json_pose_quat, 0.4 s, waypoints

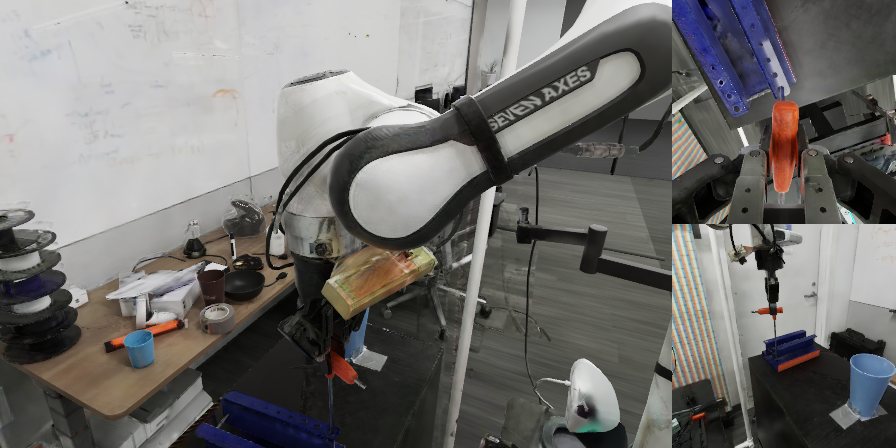R 413 138 213, -2 -5 -100, -32 -95 5, 19. Camera 192 527 581, 45 -81 -37, -88 -48 0
{"arm": {"position": [0.413, 0.138, 0.213], "rotation": [0.026, 0.986, -0.162, -0.007], "gripper": 0.019}}

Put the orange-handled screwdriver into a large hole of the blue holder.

{"arm": {"position": [0.414, 0.138, 0.193], "rotation": [0.028, 0.986, -0.163, 0.007], "gripper": 0.000}}
